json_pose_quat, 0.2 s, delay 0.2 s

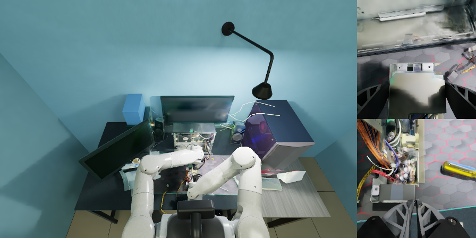R 282 -51 60, 40 -8 -91, -17 -99 1, 5. L 492 -66 52, 34 -6 -94, -18 -98 0, 68. Camera -50 56 1165, 65 -1 -76, -3 -100 -1
{"right": {"position": [0.282, -0.051, 0.060], "rotation": [0.022, 0.975, -0.083, 0.206], "gripper": 0.005}, "left": {"position": [0.492, -0.066, 0.052], "rotation": [0.016, 0.981, -0.089, 0.173], "gripper": 0.068}}

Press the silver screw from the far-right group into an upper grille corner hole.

{"right": {"position": [0.292, -0.053, 0.061], "rotation": [0.021, 0.973, -0.088, 0.211], "gripper": 0.000}, "left": {"position": [0.491, -0.066, 0.052], "rotation": [0.016, 0.981, -0.090, 0.172], "gripper": 0.027}}
